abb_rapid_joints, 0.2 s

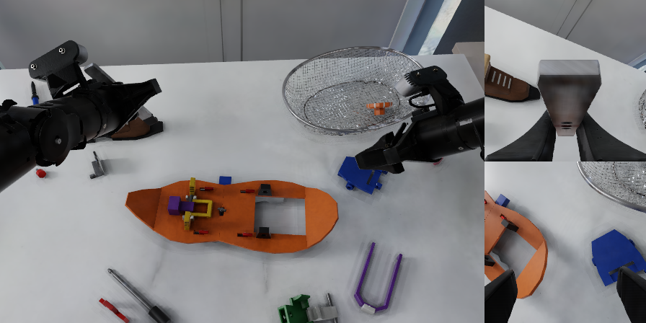R joints -7 110 -79 44 60 -59, 427 -230 146, 29 54 -79, 53 -78 -34, 83. L joints -19 106 -74 -5 11 -32, 503 154 191, 77 -19 -61, 10 -90 41, 18. Camera 83 -6 643, 56 -2 -83, -3 -100 0
T_ROB_R: MoveAbsJ [-7.2,110.5,-79.3,43.9,59.5,-59.0], vmax, fine, tool0;
T_ROB_R: g_MoveTo 82.8;
T_ROB_L: MoveAbsJ [-18.6,105.8,-73.8,-5.3,10.7,-31.6], vmax, fine, tool0;
T_ROB_L: g_MoveTo 18.0;

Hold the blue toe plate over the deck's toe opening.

T_ROB_R: MoveAbsJ [-9.4,116.5,-82.3,37.2,56.3,-82.8], vmax, fine, tool0;
T_ROB_R: g_MoveTo 83.8;
T_ROB_L: MoveAbsJ [-16.0,105.7,-76.7,-22.8,26.3,-37.8], vmax, fine, tool0;
T_ROB_L: g_MoveTo 0.0;
